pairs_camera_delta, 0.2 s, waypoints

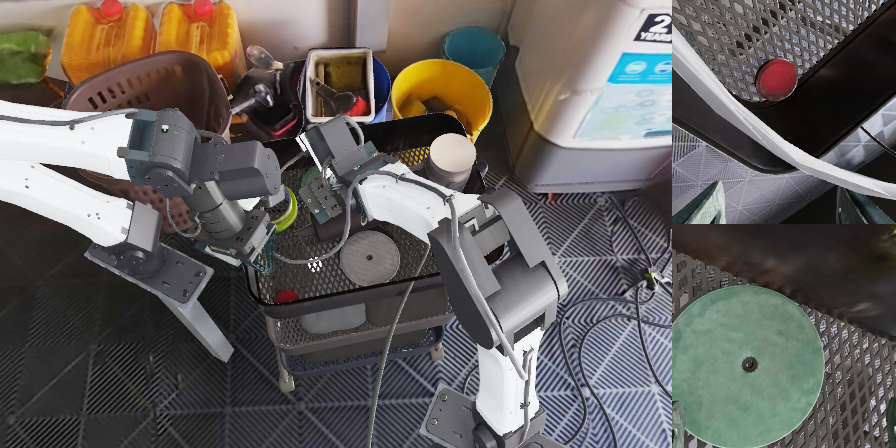R 10 -74 954, -9 -12 99, 82 -57 1, 97. L -124 54 805, 27 63 73, 86 18 -48, 55. Camera 885, 0 -43 -90

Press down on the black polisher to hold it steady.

R: position x=+3 y=+13 z=-3 rotation rx=-1.4 ry=+0.9 rz=-0.5 grip=+1 | L: position x=+0 y=+1 z=+0 rotation rx=+0.0 ry=+0.2 rz=+0.1 grip=-1
